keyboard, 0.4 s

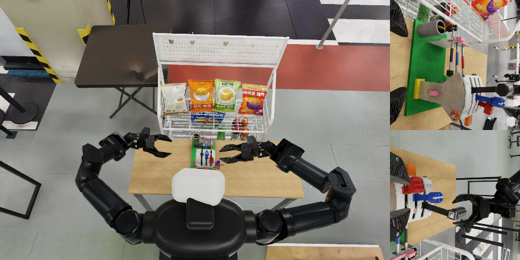R 145 1113 499, -89 46 8, 7 -5 100, 38. L -122 1209 587, 88 47 5, 5 0 -100, 80. Camera 1347, 1 86 50, 100 -1 0

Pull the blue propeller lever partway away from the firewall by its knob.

R> d44 f15 s14 e6 j3 z18
